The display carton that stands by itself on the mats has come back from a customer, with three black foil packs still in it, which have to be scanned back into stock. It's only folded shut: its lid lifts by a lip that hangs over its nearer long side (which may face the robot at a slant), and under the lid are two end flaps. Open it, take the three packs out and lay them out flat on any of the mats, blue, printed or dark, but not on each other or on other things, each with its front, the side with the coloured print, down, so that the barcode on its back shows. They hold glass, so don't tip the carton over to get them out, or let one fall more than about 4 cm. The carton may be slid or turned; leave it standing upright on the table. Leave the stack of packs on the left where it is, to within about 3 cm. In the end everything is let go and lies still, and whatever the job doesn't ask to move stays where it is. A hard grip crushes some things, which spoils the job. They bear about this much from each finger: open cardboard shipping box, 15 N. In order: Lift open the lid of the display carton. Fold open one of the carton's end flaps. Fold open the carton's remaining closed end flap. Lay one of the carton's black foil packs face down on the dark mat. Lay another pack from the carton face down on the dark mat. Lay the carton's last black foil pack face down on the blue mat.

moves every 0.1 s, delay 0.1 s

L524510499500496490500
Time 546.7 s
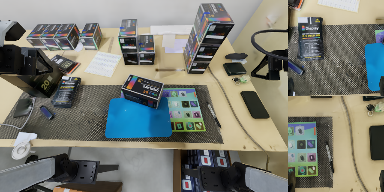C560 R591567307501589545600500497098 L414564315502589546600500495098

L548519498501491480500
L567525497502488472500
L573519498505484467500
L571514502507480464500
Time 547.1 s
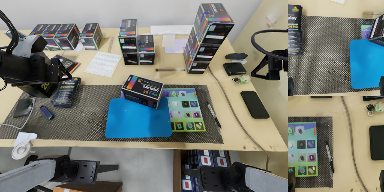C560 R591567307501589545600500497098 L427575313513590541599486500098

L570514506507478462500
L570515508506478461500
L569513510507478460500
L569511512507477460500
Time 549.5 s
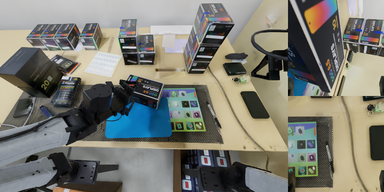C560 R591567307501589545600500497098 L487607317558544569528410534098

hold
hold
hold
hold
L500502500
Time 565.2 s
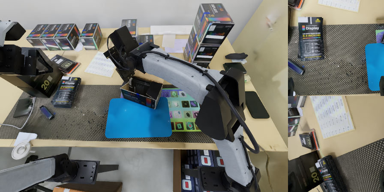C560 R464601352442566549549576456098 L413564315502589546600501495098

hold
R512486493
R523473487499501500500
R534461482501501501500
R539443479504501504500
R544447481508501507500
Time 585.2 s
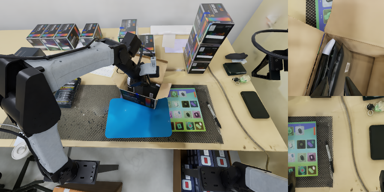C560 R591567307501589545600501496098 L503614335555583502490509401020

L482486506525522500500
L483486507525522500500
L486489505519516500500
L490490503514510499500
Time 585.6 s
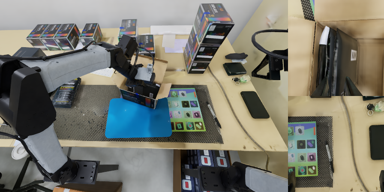C560 R591567307501589545600501496098 L500616336555583507470527408020

L492490501509505498500
L493489500506503498500
L493488501505502498500
L493491500504501498500
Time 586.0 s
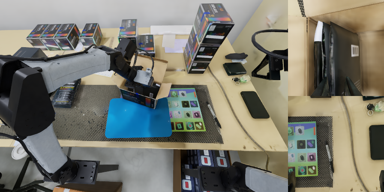C560 R591567307501589545600501496098 L500618337555583509465533412020

L492494499503501498500
L492494498
L491494497
L490494496
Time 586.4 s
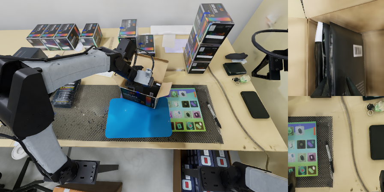C560 R591567307501589545600501496098 L500618338557582511465536414020

L490494495
L490494495
L491494496
L493494498
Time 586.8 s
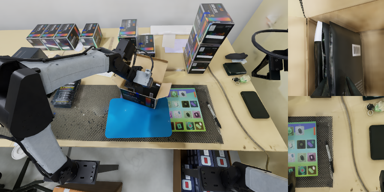C560 R591567307501589545600501496098 L499618337557581511464536414020

L496495498
L499495497
L501495496
L502496496
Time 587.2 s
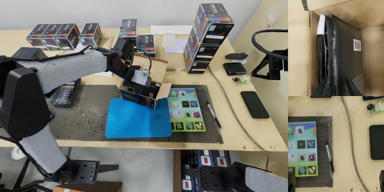C560 R591567307501589545600501496098 L497618338557581512465537414020

L502497497
L502499498
L502500498
hold
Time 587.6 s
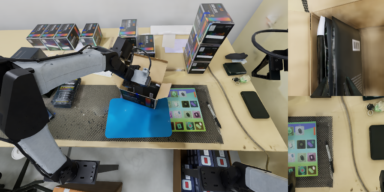C560 R591567307501589545600501496098 L497617337557581512465537414020

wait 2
L500499499
L499498498
L499498498
L499499498
L499500498
L499502498
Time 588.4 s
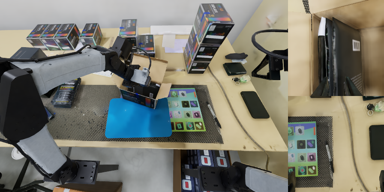C560 R591567307501589545600501496098 L497616337557581512465537414020

L499501498
hold
hold
hold
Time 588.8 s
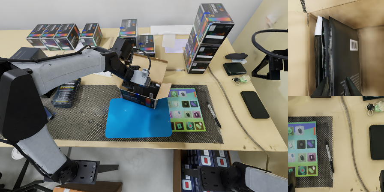C560 R591567307501589545600501496098 L497617337557581511465536414020

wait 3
L501503501
L501506500
L500509500
L501510501
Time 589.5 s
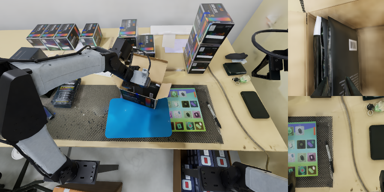C560 R591567307501589545600501496098 L496617336557582511465536413020

L502508503
L503507505
L502507504
L502507502
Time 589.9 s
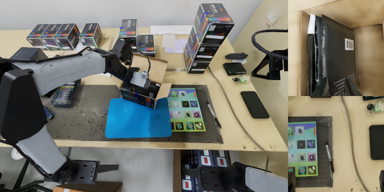C560 R591567307501589545600501496098 L496618336556582510465535413020

L501507498499500501500
L499507496497500502500
L498507494495500502500
L497506491493500503500
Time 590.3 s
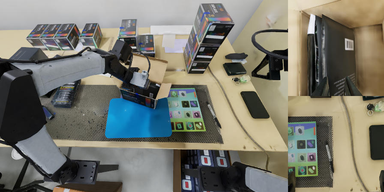C560 R591567307501589545600501496098 L496618335557582511465536413020

L496506489492499504500
L495505487490500504500
L492504491492500504500
L490502498494499502500
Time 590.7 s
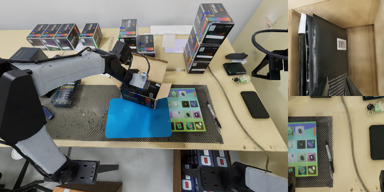C560 R591567307501589545600501496098 L495620332554584506464530412020

L489500505
L489499508
L489500509
L493501507498501500500
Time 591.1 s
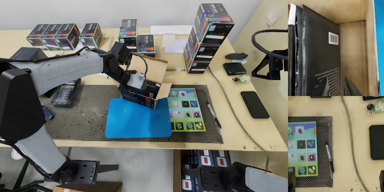C560 R591567307501589545600501496098 L491620332553585504465526410020

L495502505496501501500
L496503505494501502500
L497505506492501502500
L496511506490500503500
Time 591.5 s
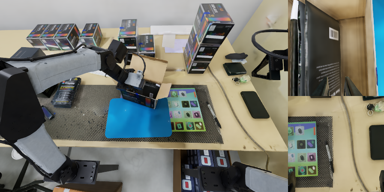C560 R591567307501589545600501496098 L490618333553585503464525410020

L494517503489500504500
L495517501490500503500
L496514500493500502500
L498511502494500501500
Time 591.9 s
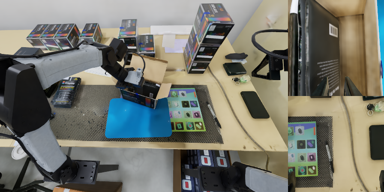C560 R591567307501589545600501496098 L489620333551586498463519409020

L499511503495500501500
L499511503496500501500
L500511504496500501500
L499510503497500501500
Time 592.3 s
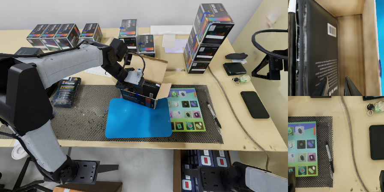C560 R591567307501589545600501496098 L488620333550586496463518409020

L500506502
hold
hold
hold
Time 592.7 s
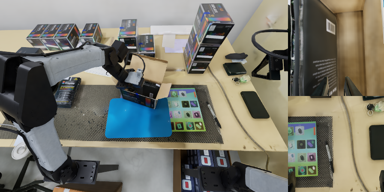C560 R591567307501589545600501496098 L488622334550587495463515408020

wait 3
L500488500503500498500
L500475500507500497500
L506467502511500495500
L512459504515500494500
L519464505517500493500
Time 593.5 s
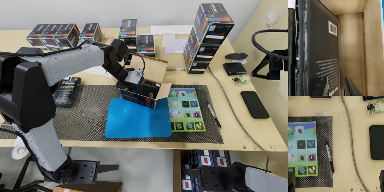C560 R591567307501589545600501496098 L489620334551586496463518409020

L522476507516500494500
L523487506513499495500
L519493507511498496500
L513493508510497497500
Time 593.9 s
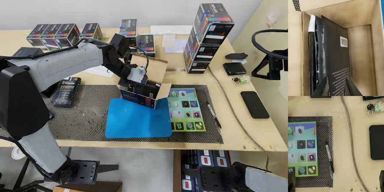C560 R591567307501589545600501496098 L494614335555583503462529412020

L508495508509496498500
L504497507507496499500
L503500506506497500500
L502501505506497500500
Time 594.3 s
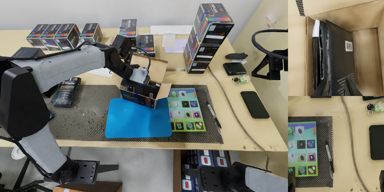C560 R591567307501589545600501496098 L496615336557582506463532413020

L502504505506497500500
L502505504505497500500
L502502504505497500500
L502500505505497500500
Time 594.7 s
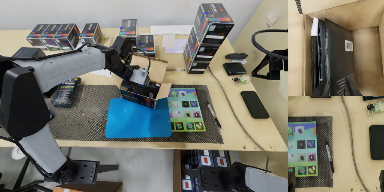C560 R591567307501589545600501496098 L496616336557582506463532413020

L502500504505497500500
L502500503505497500500
L502500503505497500500
L502496503504498500500
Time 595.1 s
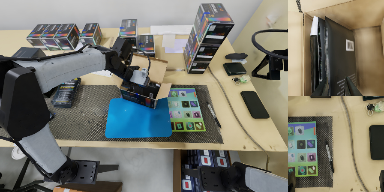C560 R591567307501589545600501496098 L496618336557582507464533413020

L501493504504498500500
L501493502503499500500
L500494502
L500494501
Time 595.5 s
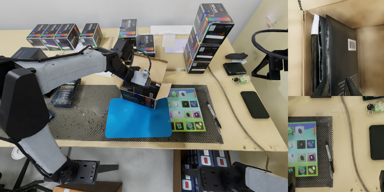C560 R591567307501589545600501496098 L497618336556582510465535413020

L500495500
L500497499
L499499499
hold
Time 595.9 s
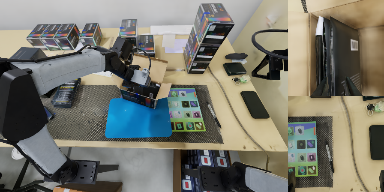C560 R591567307501589545600501496098 L497616337556582512465536414020

hold
L500501500
L500502502
L500505502
L501508501
L501510501
L501513501
L501513501
L501512502
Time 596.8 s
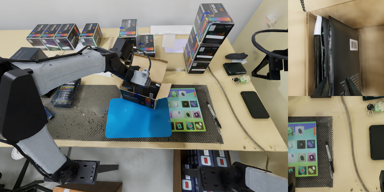C560 R591567307501589545600501496098 L497617337556582512465536414020

L501511502
L501510502
L501510501
L501509501
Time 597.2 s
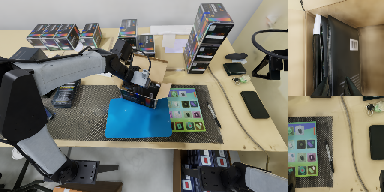C560 R591567307501589545600501496098 L497618337557581512465537414020

L501509501
L501509501
L501509501
L500509501
L500509500
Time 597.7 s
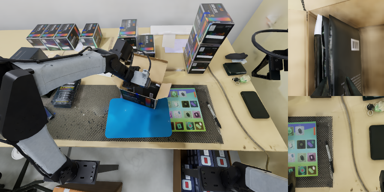C560 R591567307501589545600501496098 L497618337557581513466538414020

L500508499
L501506499
L500506498
L499506498
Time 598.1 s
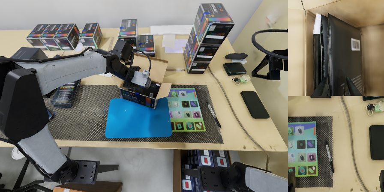C560 R591567307501589545600501496098 L497619338557581513466538414020

L499506498
L499506497
L499505496
L498505495
L497505493497500501500
L496505492496500502500
L495505490495500502500
L494505488494500503500
L495504489494500502500
L495505489494500503500
L495505489494500502500
L495505488494500502500
L495505489495500502500
L496505488494500503500
L495505489495500503500
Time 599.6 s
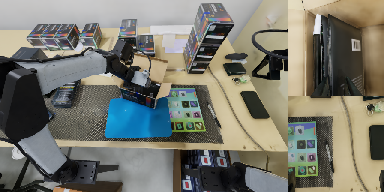C560 R591567307501589545600501496098 L497619338558581513466538414020

L495504490495500503500
L495504491495500503500
L495504491495500503500
L495504491496500503500
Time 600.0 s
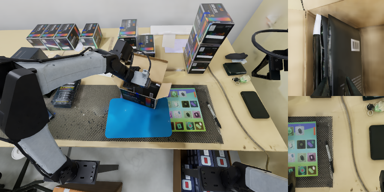C560 R591567307501589545600501496098 L497619337558581512466537414020

L495504491496500503500
L496504491496500503500
L494503493496500503500
L493501495496500503500
L491500495496500503500
L489500496496500503500
L488500498497500503500
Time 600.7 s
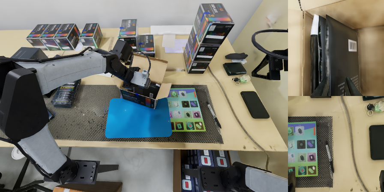C560 R591567307501589545600501496098 L497619336558581510465536413020

L485501498496500503500
L485501499497499504500
L483502500497499504500
L482502501497498505500
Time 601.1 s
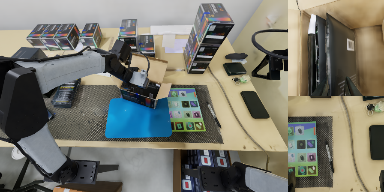C560 R591567307501589545600501496098 L496619336559581508464534413020

L483502501497498505500
L486501503499498505500
L493494506503499502500
L496490508505500501500
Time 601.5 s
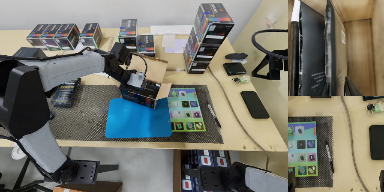C560 R591567307501589545600501496098 L492622334556583503464527411020

L497489509505500501500
L497489509505500501500
L498489510505499500500
L499488510505499499500
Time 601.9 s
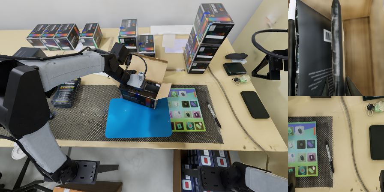C560 R591567307501589545600501496098 L492622334554584503463526411020

L500489508504499499500
L501490505504500499500
L502492503503500499500
L502494501
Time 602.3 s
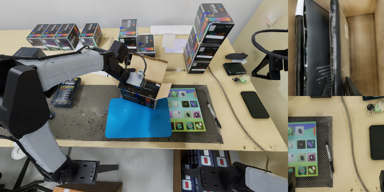C560 R591567307501589545600501496098 L491621336554584505464528411020

L502494501
L502494501
L502494501
L502494500
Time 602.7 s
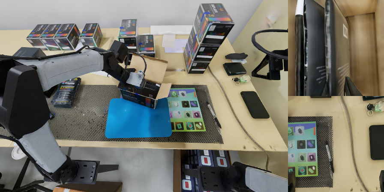C560 R591567307501589545600501496098 L491621336554584505464528411020

L501495500
L501498499
hold
L501502499
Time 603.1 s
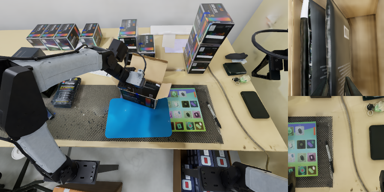C560 R591567307501589545600501496098 L491620336554584506464530412020

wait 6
L499503498498500500500
L497504496497500501500
L496505494496500501500
L495505492495500502500
L494506493493500502500
L493507493491500503500
L493508494490500503500
L493510496489500504500
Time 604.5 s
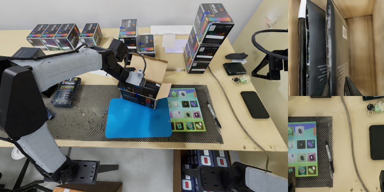C560 R591567307501589545600501496098 L491619335554584505464528411020

L492516495487500504500
L492521494486501505500
L492521492487501504500
L494517491489501503500
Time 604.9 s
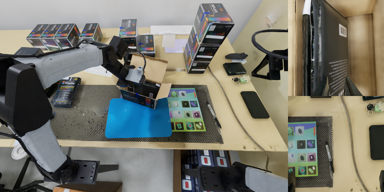C560 R591567307501589545600501496098 L490618337552585502464524410020

L495516491491501502500
L496515492492501502500
L496515493492501502500
L497513494493500501500
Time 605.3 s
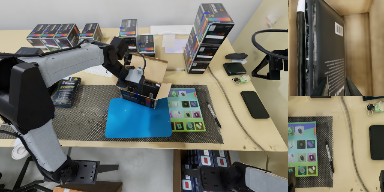C560 R591567307501589545600501496098 L489620336550586498463520409020

L498507496495500500500
L500501498
L501499499
hold
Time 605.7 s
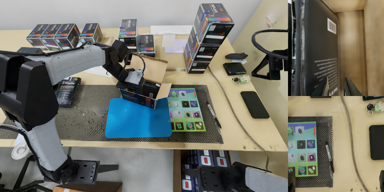C560 R591567307501589545600501496098 L488623335550587494463515408020

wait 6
L500486501505500499500
L500473501509500497500
L506465503513500495500
L511457504516500494500
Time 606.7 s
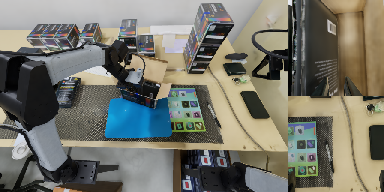C560 R591567307501589545600501496098 L489622335550586494463515408020

L519465506517500494500
L522479506515499495500
L523491506513499496500
L519495506511498497500
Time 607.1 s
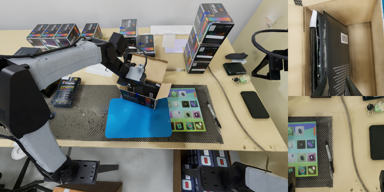C560 R591567307501589545600501496098 L493614335555583502462527411020

L513493508510497498500
L508495508509496498500
L504499506507496499500
L502502504506497500500
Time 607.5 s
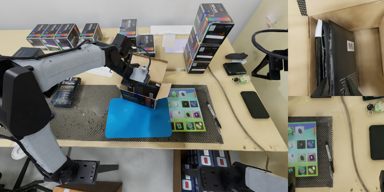C560 R591567307501589545600501496098 L496615336557582505463531413020

L502501504506497500500
L503503504506497500500
L502503503506497500500
L502501503506498500500
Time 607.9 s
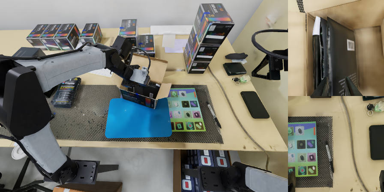C560 R591567307501589545600501496098 L496617336557582506463532413020

L503498504506498500500
L503496504506498500500
L503496503505498500500
L502497503505498500500
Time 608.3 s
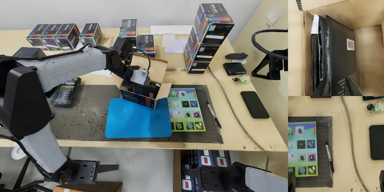C560 R591567307501589545600501496098 L496618336557582507464533413020

L502496502504498500500
L501494502504498499500
L501492502503498499500
L501493502
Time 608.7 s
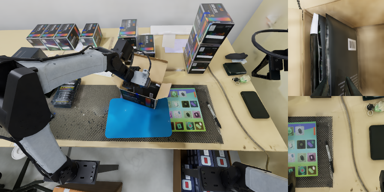C560 R591567307501589545600501496098 L497619337556582510465534413020

L501494502
L500497501
hold
hold
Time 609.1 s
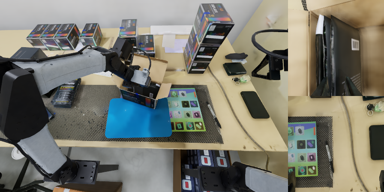C560 R591567307501589545600501496098 L497617337557582512466536413020

hold
L500502499
L500505499
L500506499
L500507499
L500508500
L500507499
